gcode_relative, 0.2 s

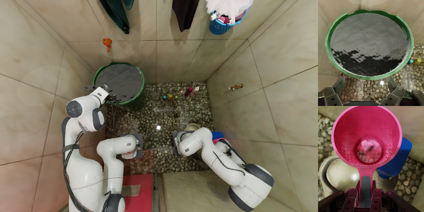R -142 -630 333, 12 -24 -96, -90 -45 0, 24. L 351 340 812, 48 1 -88, 3 -100 0, 87. Camera 69 -5 1544, 25 -3 -97, -6 -100 2

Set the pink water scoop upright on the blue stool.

T1 G91 G1 X-0.2 Y0.8 Z-4.8 A0.2 B-0.1 C0.1 S0.1
